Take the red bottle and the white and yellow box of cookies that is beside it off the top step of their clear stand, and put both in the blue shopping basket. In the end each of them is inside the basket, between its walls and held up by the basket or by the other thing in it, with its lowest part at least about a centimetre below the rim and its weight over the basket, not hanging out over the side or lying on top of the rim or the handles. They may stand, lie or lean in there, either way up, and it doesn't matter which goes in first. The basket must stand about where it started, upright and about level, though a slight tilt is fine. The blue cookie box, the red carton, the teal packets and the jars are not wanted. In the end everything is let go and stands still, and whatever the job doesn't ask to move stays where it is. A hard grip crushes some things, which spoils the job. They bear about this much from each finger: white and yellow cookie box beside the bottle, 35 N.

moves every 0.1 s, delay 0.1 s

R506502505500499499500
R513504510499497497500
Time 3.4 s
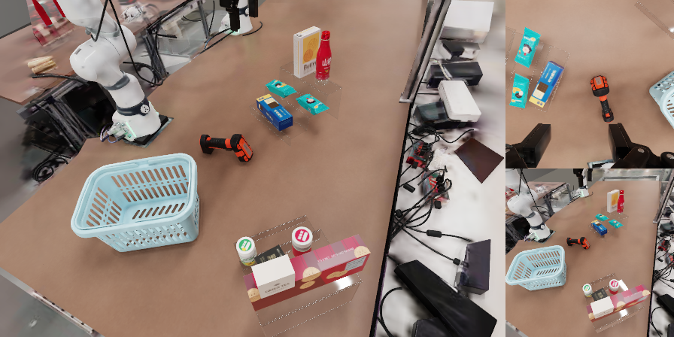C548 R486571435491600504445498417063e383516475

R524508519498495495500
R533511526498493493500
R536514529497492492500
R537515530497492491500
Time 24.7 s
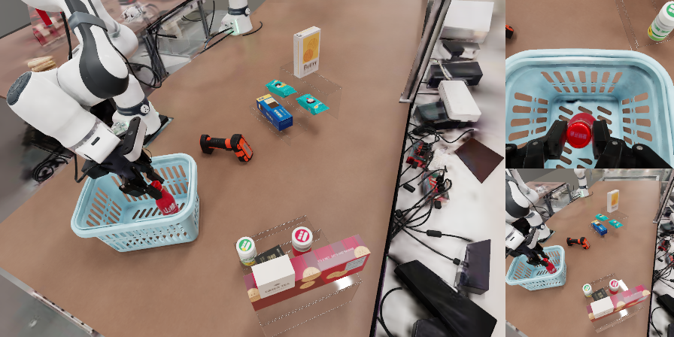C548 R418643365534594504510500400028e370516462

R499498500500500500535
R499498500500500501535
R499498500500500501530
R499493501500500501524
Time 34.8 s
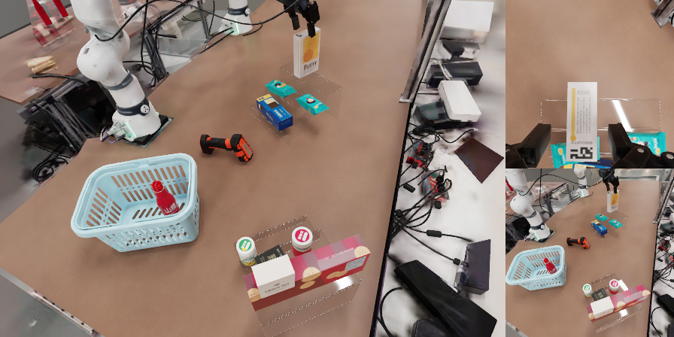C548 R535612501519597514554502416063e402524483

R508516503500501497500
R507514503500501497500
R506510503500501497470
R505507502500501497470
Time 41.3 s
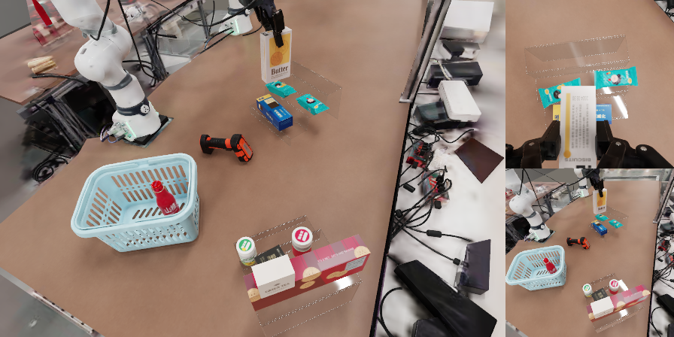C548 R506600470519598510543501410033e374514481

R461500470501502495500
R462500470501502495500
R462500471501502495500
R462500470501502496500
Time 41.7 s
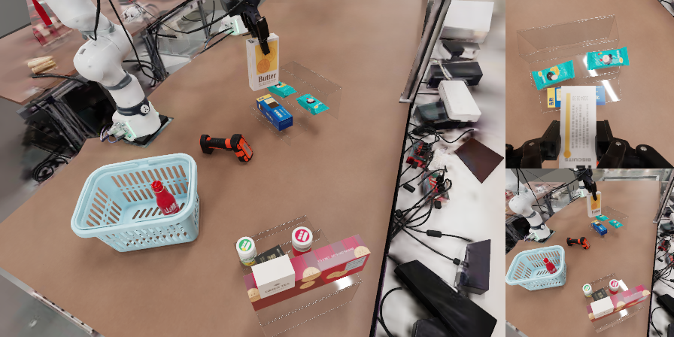C548 R495600460520598510540501408033e365513481

R462500470501502496500
R462500470501502496500
R460500470501502497500
R459500471500501497500
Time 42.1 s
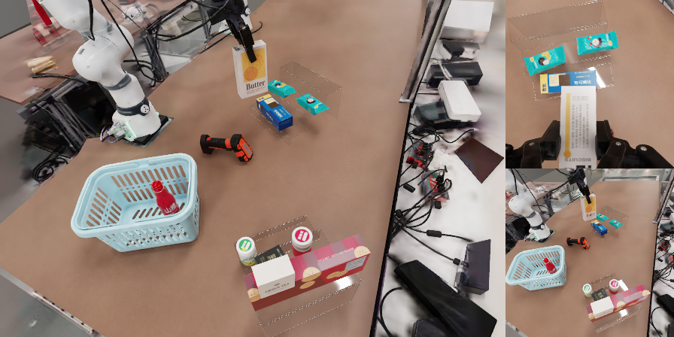C548 R485599449522597509536501407033e356513482

R459500471500501498500
R458500470499501498500
R458500469499501498500
R459500470499501498500
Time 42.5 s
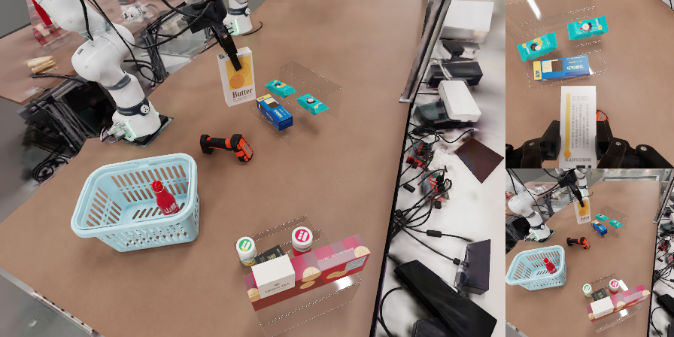C548 R474598439523597509533501406033e349514483

R459500470499501498500
R459500470499501499500
R460500470499501499500
R461500470499501499500
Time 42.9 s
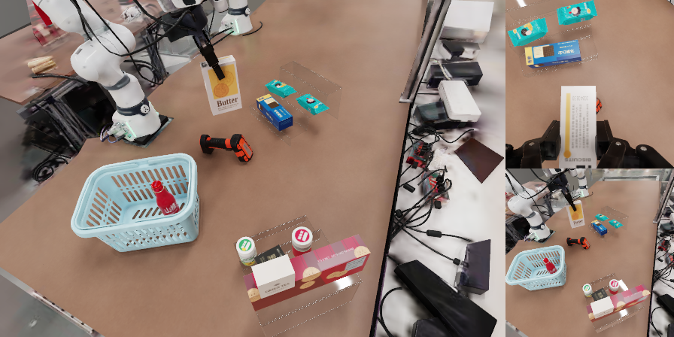C548 R463598429523597509530501405033e343515484

R461500470499501498500
R461500470499501498500
R461500470499501498500
R462499471499501498500
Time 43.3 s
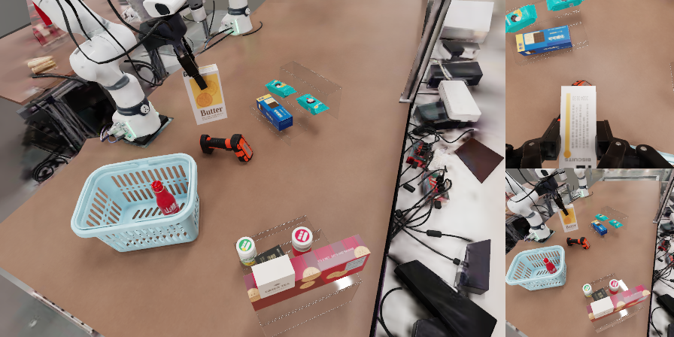C548 R450597417524597508526501404033e339516485

R463499471499501499500
R463499471499501499500
R464499470498501499500
R464498469498501499500
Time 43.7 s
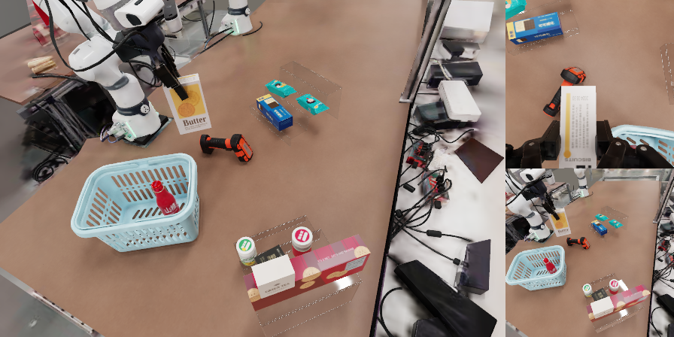C548 R441597409524597507523502403033e336517486

R465497469499501499500
R465496468499501499500
R466495468499501499500
R466495467498501499500
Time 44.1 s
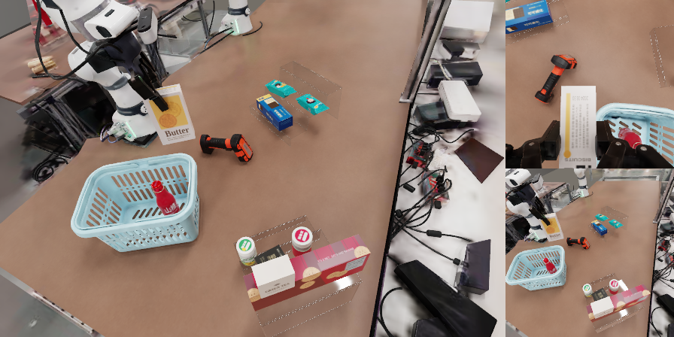C548 R429598399524597506520502402033e335518487

R466495466498501499500
R467495466
R467496465499501500500
R467497464
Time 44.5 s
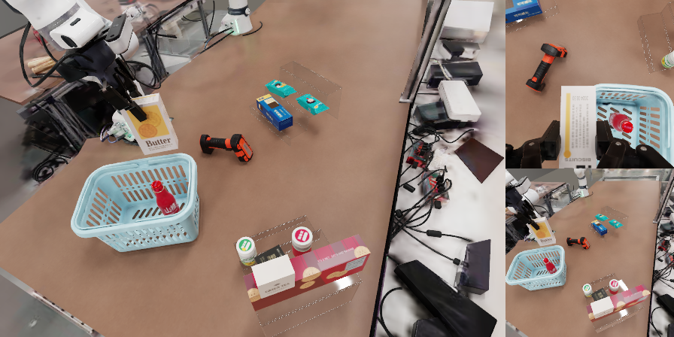C548 R418597390526597505516501401033e334518486

R467498463499501500500
R468502463499501500500
R468506463499501501500
R468509464499501501500
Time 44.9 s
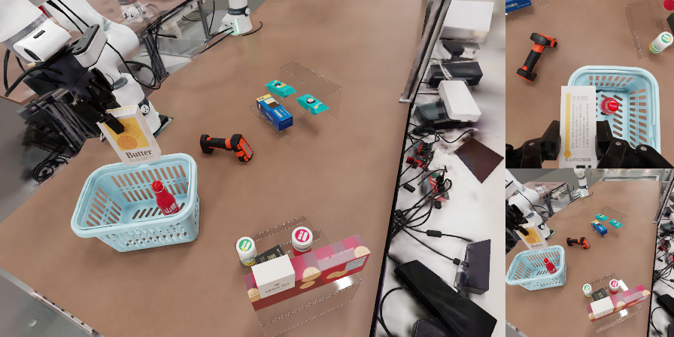C548 R408597380526596504513501401033e335518484

R471516465
R473522467499501501500
R476526468
R483533470
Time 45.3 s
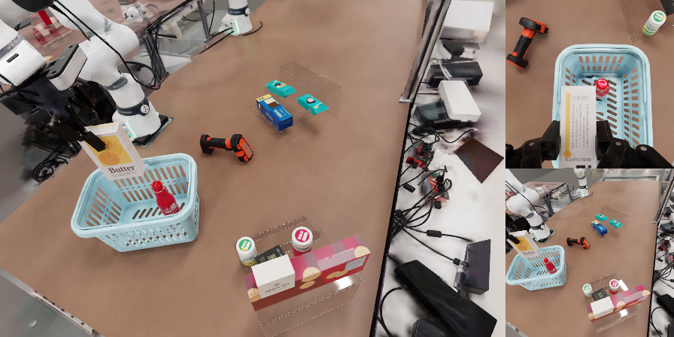C548 R397602372524597505511503401033e338517480

R490538473497500498500
R494542476497500498500
R500547482497500497500
R503550487497500497500
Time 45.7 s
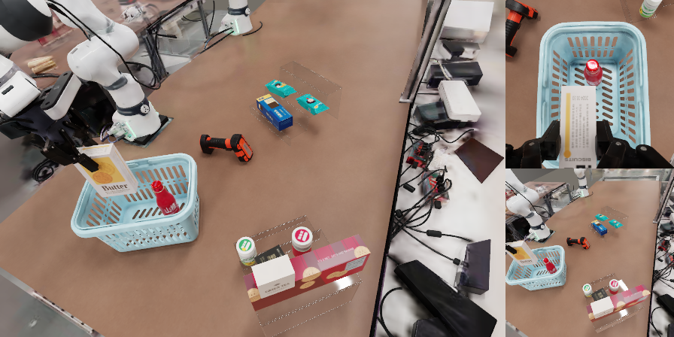C548 R390614365523597505509503400033e344515475

R505551490497500497500
R506551492496499497500
R506551493496499498500
R505551494496499498500
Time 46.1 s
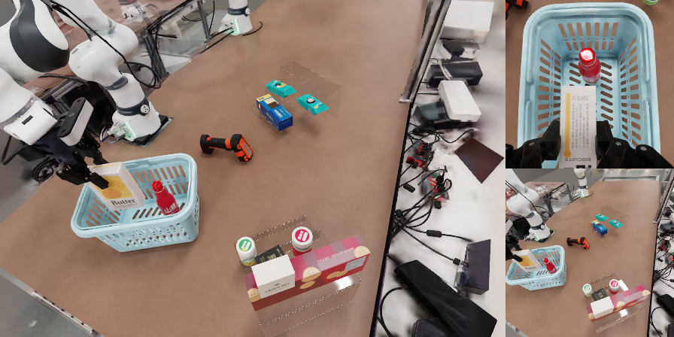C548 R390627364524597505509503400033e350515470

R504537494497500498500
R503535493497500498500
R503531493496500498500
R502531493496500498500
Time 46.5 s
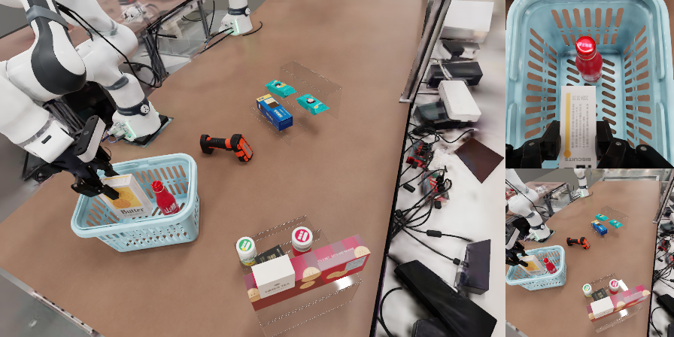C548 R391638364524597506509504400033e358515465

R501530494496500499500
R501526494496500499500
R500522494496500499500
R500517494496500499500
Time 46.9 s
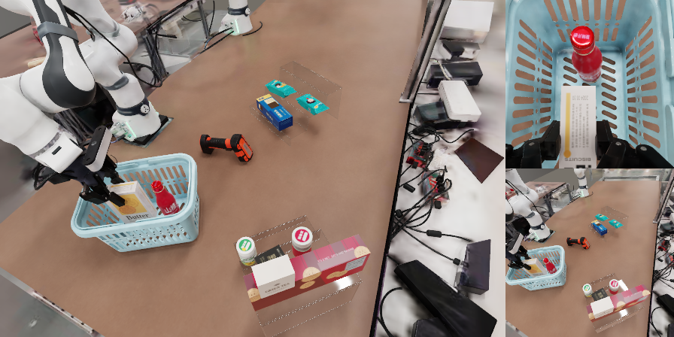C548 R391645364525597506509504400033e364516462

R500514494496500499500
R500513495496500499500
R500513495496500498500
R500514495496500498500
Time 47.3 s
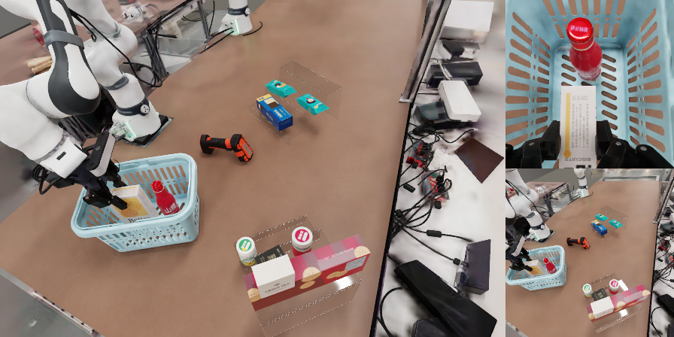C548 R391649364524597506509504401033e368516460

R500514495496500499500
R499511496496500499500
R499509496496500499500
R500506496496500499500
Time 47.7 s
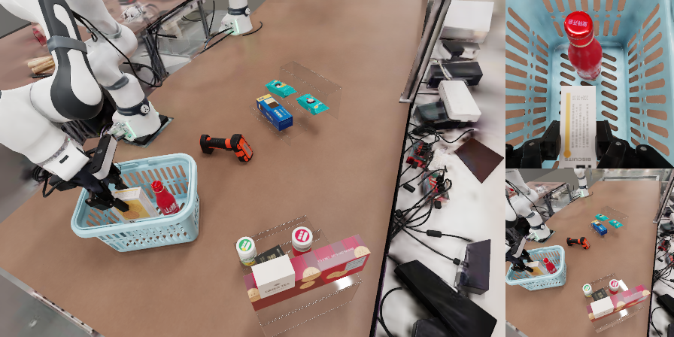C548 R391651364524597506510503401033e371517459

R501505496496500499500
R501504496496500498500
R501504496496500498500
R501504496496500498500
R501504496496500499500
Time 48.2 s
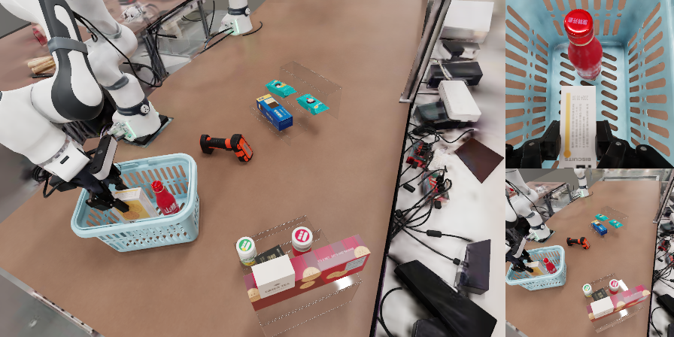C548 R391651364524597506510503401033e371517459

R501504496496501499500
R501504498497501499500
R501504499
R501503499
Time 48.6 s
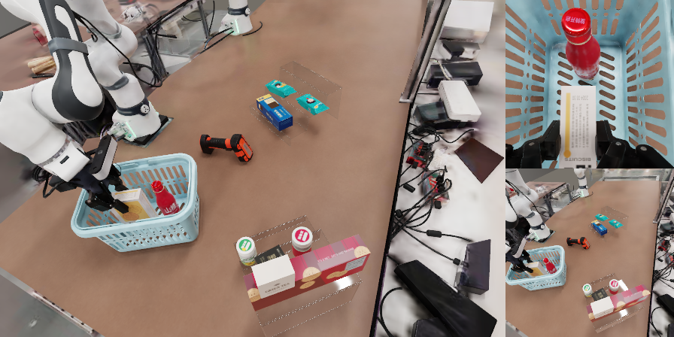C548 R391652363525597504510502400033e371517459

R501503499
R501503499
R501503499
R501503499
R501502499
hold
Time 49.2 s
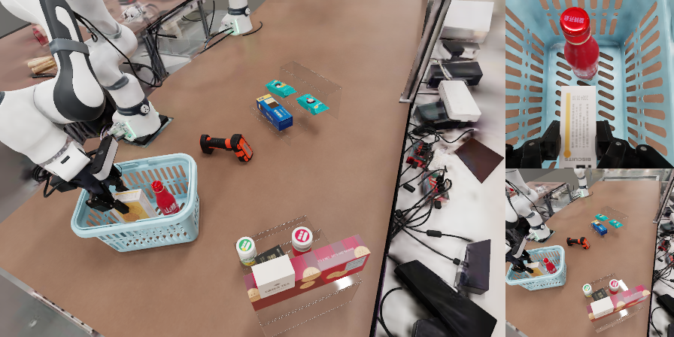C548 R391652363525597503509501400033e371517459

hold
hold
hold
R500499501500500499530
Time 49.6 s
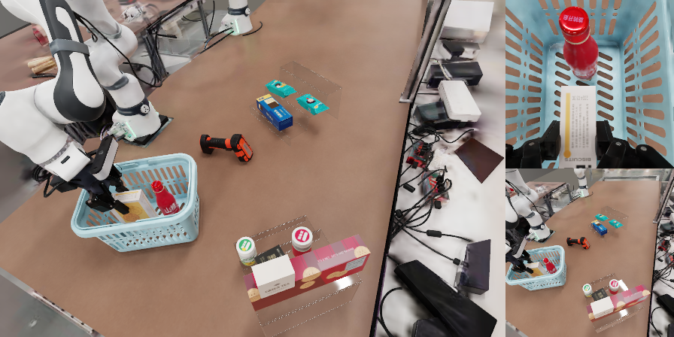C548 R391652363525597502509500400033e371517459

R501499501500500499530
R501498501500500499528
R501496501500499500522
R500484501500499500516
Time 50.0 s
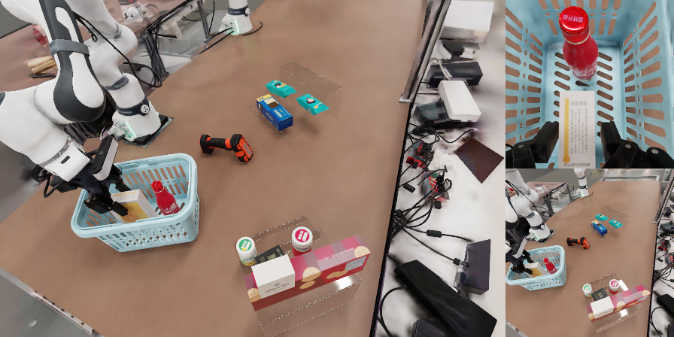C548 R391653363525597502509500400050e371517459

R500472501500500500510
R500451501
R501433502
R502421504502501497500
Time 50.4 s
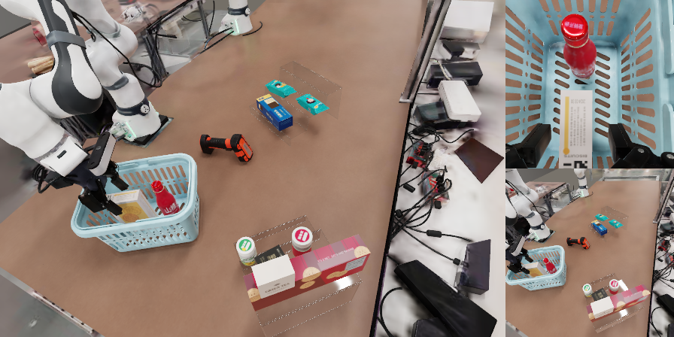C548 R391647361523597501511498401063e365516462

R501416507503501497500
R497431508503501498500
R494449508503502500500
R493472509504502502500
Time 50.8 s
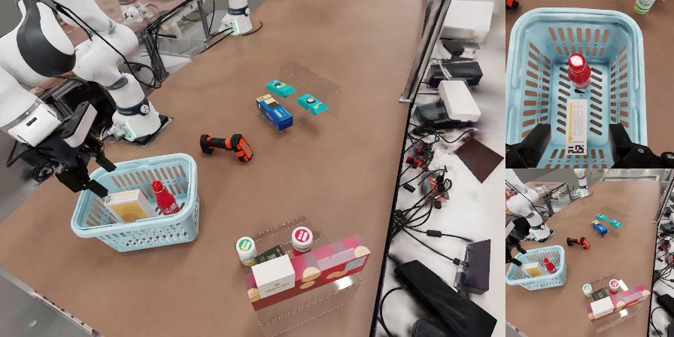C548 R393625361528596499511496401063e350515470

R492489508504502503500
R492498507504501504500
R491501506504501505500
R491501506504501505500
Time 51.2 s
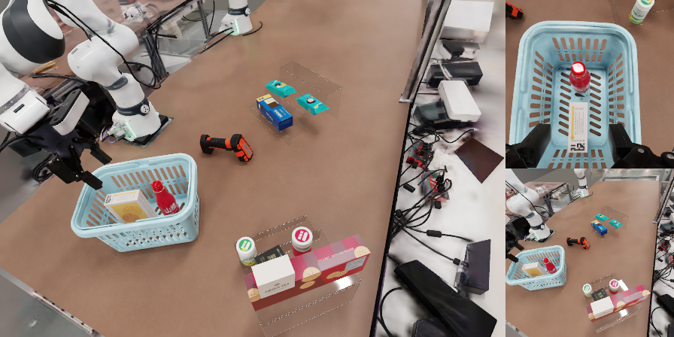C548 R394620361529596499511496401063e346515473

R491501506504501505500
R491501506505501505500
R490501506505502504500
R492500504503502504500
R492499502503501503500
R493499502503501503500
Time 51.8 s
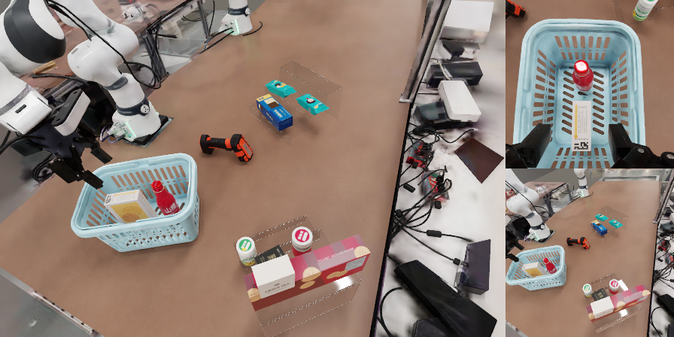C548 R393620362528596500510497401063e346515473

R493499502503501503500
R493499501502501503500
R494499501502501503500
R494499501502501503500
R494499501502501503500
R494499501502501503500
R494499501502501503500
R495498501502501502500
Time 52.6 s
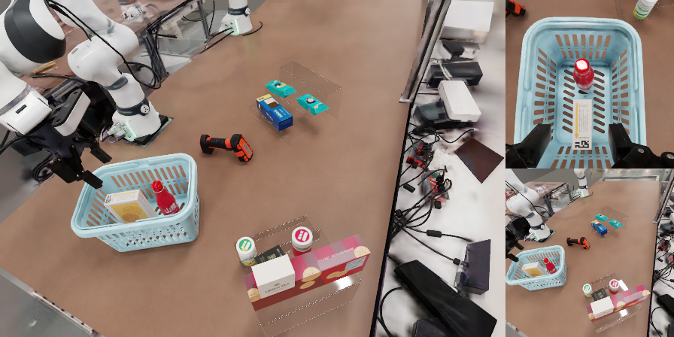C548 R392620363527596501510498401063e346515473

R496499500
R498500500
R498501500
R498501500
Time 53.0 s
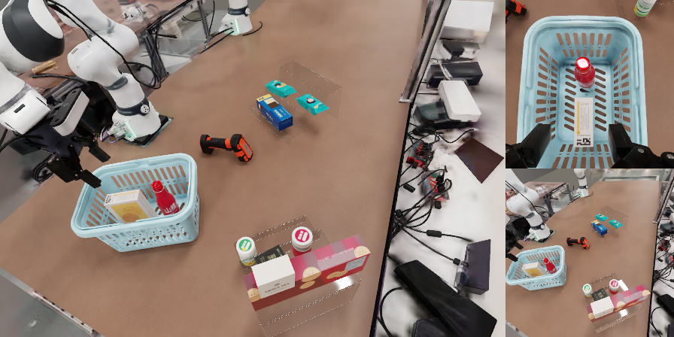C548 R392620363526597502510499400063e346515473

R498501500
R498501500
R498501499
R498501499
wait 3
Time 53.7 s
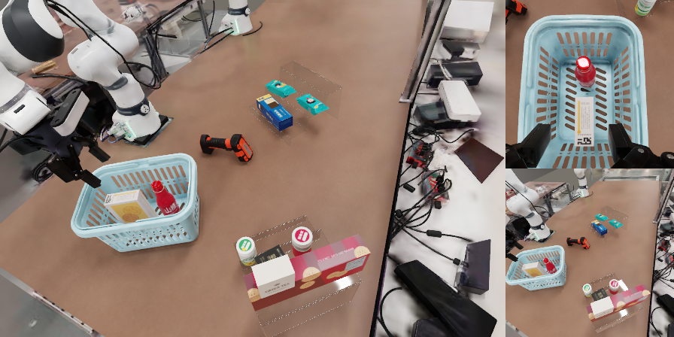C548 R392620363526597502509500400063e346515473

hold
hold
hold
hold
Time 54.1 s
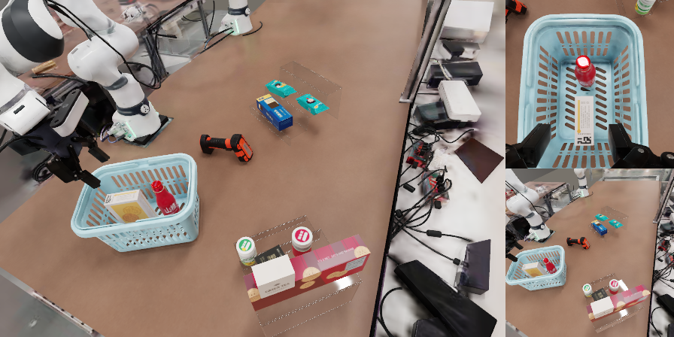C548 R391620363526597502509500400063e346515473

hold
hold
hold
hold
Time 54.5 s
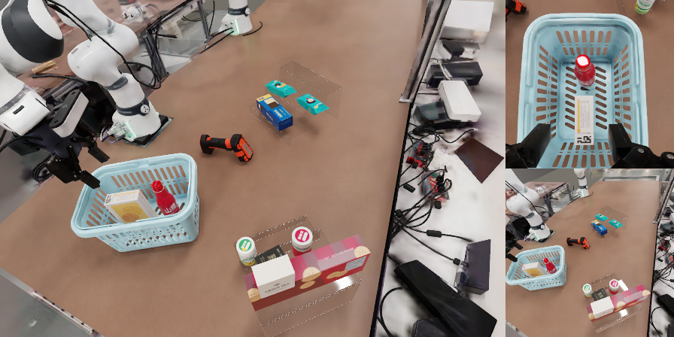C548 R391620363526597502509500400063e347515473

done
